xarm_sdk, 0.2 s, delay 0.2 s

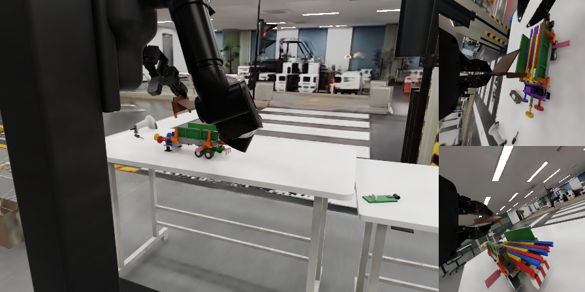R 429 -91 200, 69 72 -3, -34 29 -90, 19. L 515 65 253, 73 -15 -67, 3 98 -18, 5. Camera -728 -628 412, 89 37 -27, 39 -92 0
right.set_servo_cartesian([428.5, -91.2, 200.1, -91.8, 26.4, -44.3])
right.set_gripper_position(158)
left.set_servo_cartesian([514.7, 64.5, 252.8, -164.8, 46.0, -170.8])
left.set_gripper_position(38)

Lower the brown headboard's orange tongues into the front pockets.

right.set_servo_cartesian([428.6, -91.1, 200.4, -91.9, 26.4, -44.3])
right.set_gripper_position(167)
left.set_servo_cartesian([515.7, 67.8, 201.2, -179.6, 48.9, -184.1])
left.set_gripper_position(0)
